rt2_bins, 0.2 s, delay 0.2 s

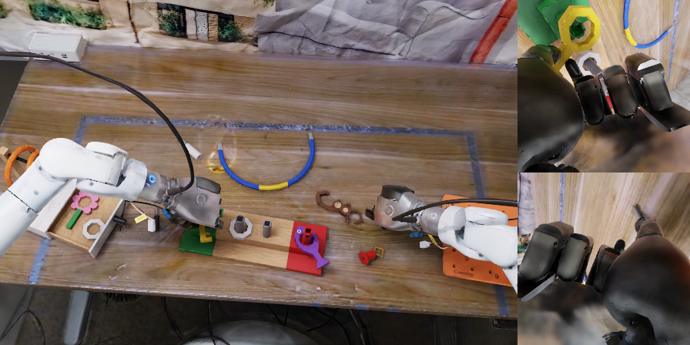R 533 -296 54, 46 -20 -87, -40 -92 0, 27, tips -1 -143 243, -1 -180 244, 9 -146 145, 33 -145 138, 48 -147 128. L 443 125 113, 23 8 -97, 21 -98 -3, 10, tips -33 159 228, -33 177 228, -13 155 133, 7 158 128, 24 168 121. Camera -8 -32 1105, 51 4 -86, 8 -100 0

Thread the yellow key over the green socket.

0 128 128 128 128 128 128 176 128 128 128 128 128 128 128 128 128 128 128 128 128 128 128 129 128 119 127 128 128 255 128 128 128 128 128 128 128 128 128 128 128 128 128 128 128
